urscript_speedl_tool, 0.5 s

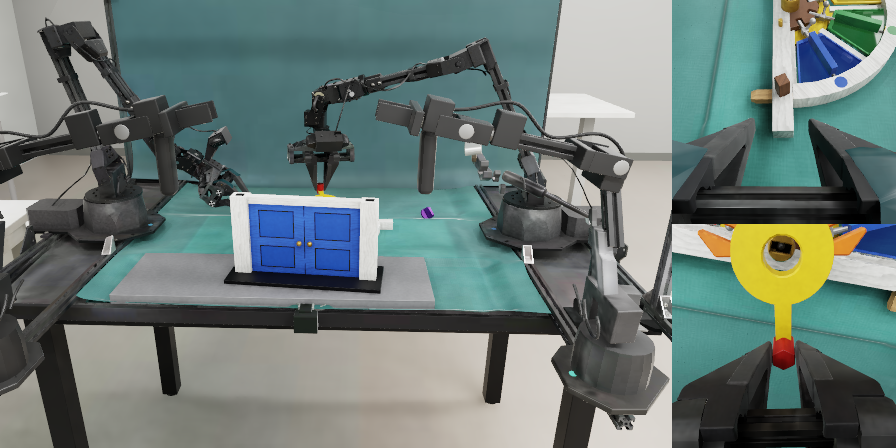R -38 389 1249, -1 100 1, -98 -1 -19, 14. L -202 419 1203, 83 56 -2, -3 1 -100, 37. Camera 477, 0 36 93, 100 0 0

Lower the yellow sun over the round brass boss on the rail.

speedl(in_tool([-0.001, 0.001, 0.021, -0.01, 0.00, 0.00]), a=5) # right
rq_move(255) # right
speedl(in_tool([0.000, -0.002, 0.000, 0.01, 0.00, 0.00]), a=5) # left
rq_move(106) # left
